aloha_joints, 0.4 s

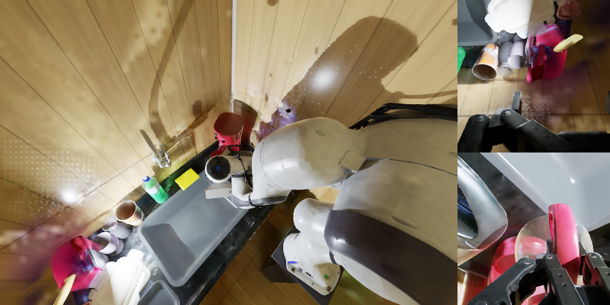R joints -76 -15 82 -155 -41 171 86, 471 -266 219, 36 -32 -88, 64 77 -2, 22. L joints 1 -63 9 -160 6 127 4, 353 336 502, 50 0 -87, 1 100 0, 88. Camera 150 0 921, 43 -43 -79, -71 -70 0
[0.016, -1.107, 0.152, -2.794, 0.100, 2.214, 0.066, 1.00, -1.331, -0.266, 1.431, -2.712, -0.721, 2.976, 1.508, 0.25]

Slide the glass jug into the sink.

[0.016, -1.107, 0.152, -2.794, 0.100, 2.214, 0.066, 1.00, -1.134, -0.337, 1.540, -2.724, -0.649, 2.957, 1.650, 0.00]
